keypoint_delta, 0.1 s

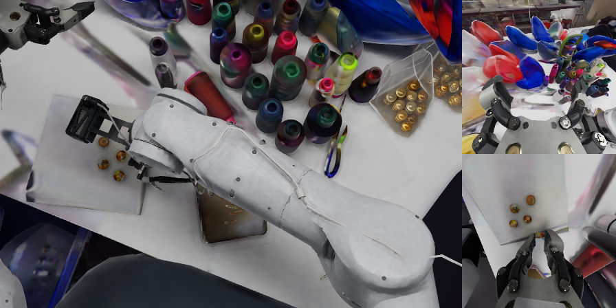R -159 980 193, -33 94 12, 39 2 92, 17. L -231 704 364, 58 25 77, 81 -3 -59, 120. Camera 1025, 0 98 18, 100 0 0

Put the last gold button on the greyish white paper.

R475519518504499517490497487
